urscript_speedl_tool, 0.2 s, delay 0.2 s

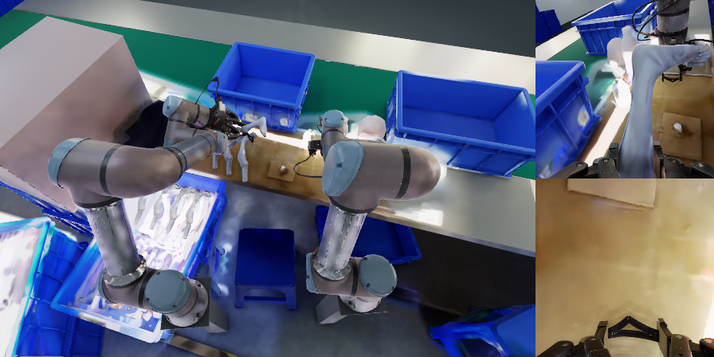R 255 1029 704, 10 99 0, 11 -1 99, 51. L -106 870 789, 78 60 18, 9 18 -98, 36. Camera 1066, -1 85 53, 100 1 0

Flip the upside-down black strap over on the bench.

speedl(in_tool([0.000, 0.000, 0.000, 0.00, 0.00, 0.00]), a=5) # right
rq_move(124) # right
speedl(in_tool([0.000, 0.000, 0.000, 0.00, 0.00, 0.00]), a=5) # left
rq_move(197) # left
